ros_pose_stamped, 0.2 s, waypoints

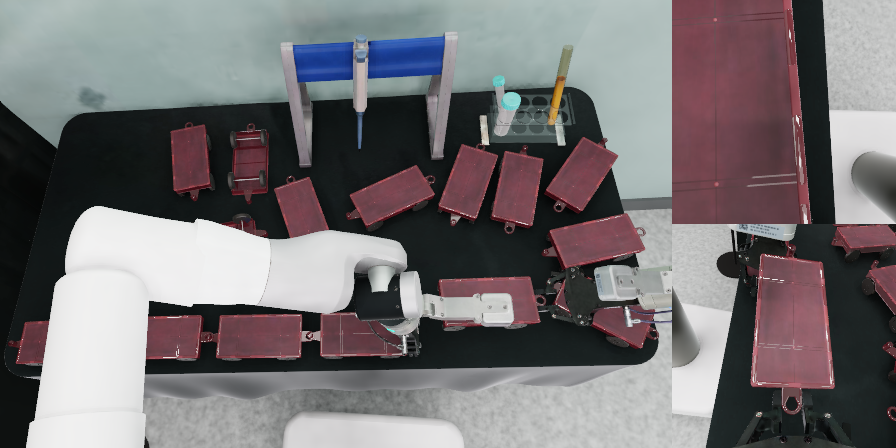R 347 -269 113, 3 78 -63, 99 8 13, 18. L 301 -67 39, 1 -23 -97, -100 -5 0, 31. Camera 142 2 886, 39 8 -92, 5 -100 -7
right_pose: {position: {x: 0.3474, y: -0.2688, z: 0.1125}, orientation: {x: -0.592, y: -0.682, z: -0.334, w: 0.272}}
right_gripper: {position: 0.0183}
left_pose: {position: {x: 0.3011, y: -0.0674, z: 0.0392}, orientation: {x: 0.720, y: -0.685, z: 0.082, w: 0.078}}
left_gripper: {position: 0.0312}

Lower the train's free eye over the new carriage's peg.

right_pose: {position: {x: 0.3174, y: -0.2795, z: 0.1034}, orientation: {x: -0.607, y: -0.690, z: -0.316, w: 0.237}}
right_gripper: {position: 0.0000}
left_pose: {position: {x: 0.3013, y: -0.0672, z: 0.0392}, orientation: {x: 0.719, y: -0.685, z: 0.082, w: 0.078}}
left_gripper: {position: 0.0317}
